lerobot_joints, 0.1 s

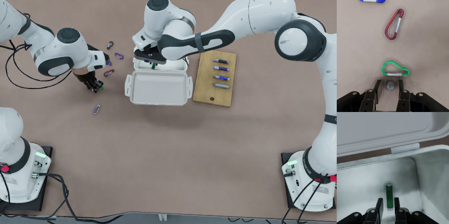R joints 21 59 44 -80 -42 126 -97, 447 66 47, 1 8 -100, 17 98 8, 22. L joints 10 15 -36 -155 37 164 -30, 326 323 15, 0 0 -100, -49 -87 0, 32. Camera -271 -11 1123, 41 1 -91, 3 -100 1
{"right_j1.pos": 20.8, "right_j2.pos": 59.2, "right_j3.pos": 44.3, "right_j4.pos": -79.6, "right_j5.pos": -42.1, "right_j6.pos": 125.8, "right_j7.pos": -97.5, "right_grip.pos": 25, "left_j1.pos": 10.5, "left_j2.pos": 15.1, "left_j3.pos": -35.8, "left_j4.pos": -155.4, "left_j5.pos": 36.7, "left_j6.pos": 164.4, "left_j7.pos": -30.3, "left_grip.pos": 36}

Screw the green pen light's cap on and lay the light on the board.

{"right_j1.pos": 21.1, "right_j2.pos": 59.8, "right_j3.pos": 44.0, "right_j4.pos": -79.2, "right_j5.pos": -42.3, "right_j6.pos": 126.3, "right_j7.pos": -97.4, "right_grip.pos": 25, "left_j1.pos": 10.5, "left_j2.pos": 15.1, "left_j3.pos": -35.8, "left_j4.pos": -155.4, "left_j5.pos": 36.7, "left_j6.pos": 164.4, "left_j7.pos": -30.3, "left_grip.pos": 36}
